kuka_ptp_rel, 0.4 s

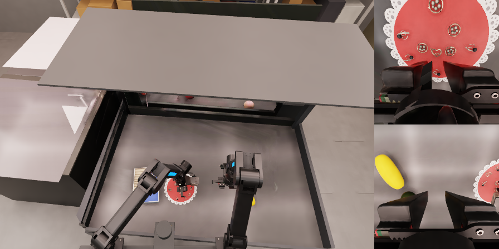R joints -8 125 54 -19 -1 -7, 298 -289 194, -2 0 -100, 1 100 0, 29. L joints -38 170 107 -20 8 50, 354 -63 38, -1 -20 -98, 100 4 -2, 27. Camera -93 -47 1344, 57 -2 -82, -1 -100 2

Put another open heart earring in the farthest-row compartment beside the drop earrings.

R: GRIP(30.5)
L: PTP_REL {A1 0.03, A2 2.35, A3 -0.70, A4 4.52, A5 -1.33, A6 -7.75}
L: GRIP(28.3)
